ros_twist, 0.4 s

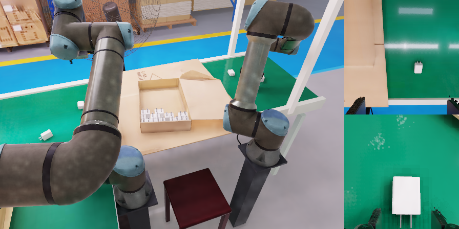R 468 -515 30, -22 24 -95, 74 67 0, 58. L 373 377 417, 47 2 -88, -1 100 2, 88. Camera -547 330 906, 70 -24 -67, -32 -95 1

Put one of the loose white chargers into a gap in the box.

right_twist: {linear: {x: 0.011, y: -0.010, z: 0.011}, angular: {x: 0.43, y: 0.38, z: -0.01}}
right_gripper: {position: 0.058}
left_twist: {linear: {x: 0.000, y: 0.000, z: 0.000}, angular: {x: 0.00, y: 0.00, z: 0.00}}
left_gripper: {position: 0.088}
